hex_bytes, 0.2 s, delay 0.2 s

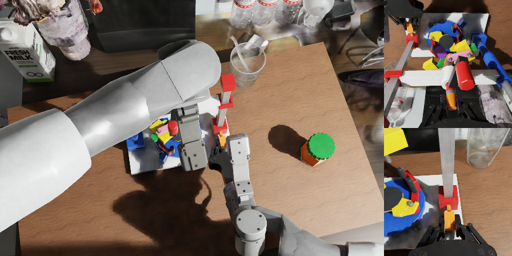R 74 946 281, -15 49 86, 98 0 17, 16. L -33 738 308, -9 96 26, -97 -2 -26, 16. Camera 1042, 0 95 32, 100 0 0

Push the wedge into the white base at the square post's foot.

8027FF7FA80080080092C800800800800800800EF6
